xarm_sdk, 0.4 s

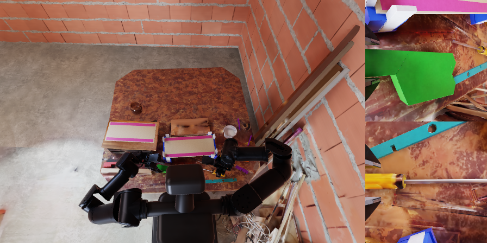R 248 -238 42, 0 0 -100, 94 -34 0, 41. L 293 139 46, -13 -63 -77, -98 21 0, 47. Camera -90 4 1328, 49 -1 -87, -4 -100 -1
right.set_servo_cartesian([247.5, -237.6, 41.7, -180.0, -0.2, 70.0])
right.set_gripper_position(329)
left.set_servo_cartesian([292.9, 138.9, 45.7, -179.8, -39.7, -102.1])
left.set_gripper_position(375)

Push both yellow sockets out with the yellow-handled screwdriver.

right.set_servo_cartesian([245.4, -237.2, 22.3, -179.7, -0.1, 70.1])
right.set_gripper_position(339)
left.set_servo_cartesian([290.0, 132.8, 28.2, -179.9, -39.8, -102.0])
left.set_gripper_position(383)
